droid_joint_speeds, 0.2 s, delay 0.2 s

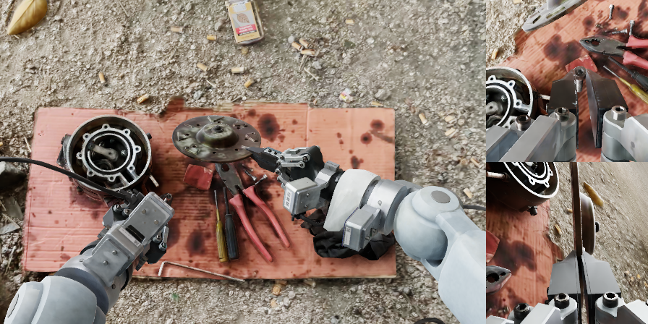R joints -64 59 -8 77 -37 31 -6, 396 -16 144, 48 81 -34, 67 -8 74, 4. L joints 99 -71 -20 -122 20 33 24, 312 109 205, 60 -33 -73, -64 -74 -19, 8. Camera 108 5 1192, 25 -1 -97, -3 -100 0

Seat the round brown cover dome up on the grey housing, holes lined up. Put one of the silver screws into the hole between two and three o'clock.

[0.16, -0.09, -0.31, -0.06, -0.15, -0.11, 0.30, 1.00, 0.00, -0.09, -0.18, -0.05, -0.16, 0.16, 0.09, 1.00]
